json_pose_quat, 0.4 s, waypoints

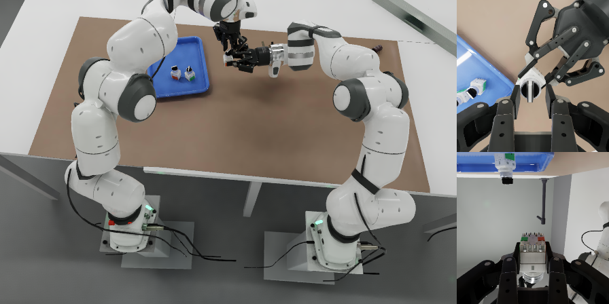R 581 66 160, -24 97 0, -97 -24 0, 32. L 579 66 218, 1 0 -100, -52 -86 0, 34. Camera -283 16 1114, 43 2 -90, 8 -100 2
{"right": {"position": [0.581, 0.066, 0.160], "rotation": [0.435, -0.556, 0.436, 0.558], "gripper": 0.032}, "left": {"position": [0.579, 0.066, 0.218], "rotation": [0.000, -0.963, 0.269, -0.003], "gripper": 0.034}}

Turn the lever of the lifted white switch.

{"right": {"position": [0.580, 0.065, 0.160], "rotation": [0.435, -0.556, 0.436, 0.559], "gripper": 0.000}, "left": {"rotation": [0.002, -0.962, 0.274, 0.001], "gripper": 0.000}}
